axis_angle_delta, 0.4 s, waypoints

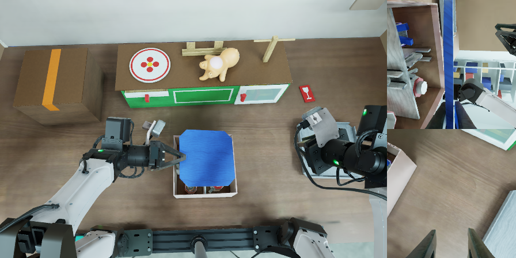R 228 -254 231, 45 23 -86, 45 -89 0, 23. L 221 56 160, -1 -97 -24, -6 -24 97, 5. Camera 68 28 791, 35 -1 -94, -3 -100 0

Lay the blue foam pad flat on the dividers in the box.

right position: 0.0 0.0 0.0; rotation: 0.45 0.89 0.11 0.1; gripper: 2.3
left position: -0.6 0.3 -1.2; rotation: 0.03 0.99 0.13 3.3; gripper: 0.0
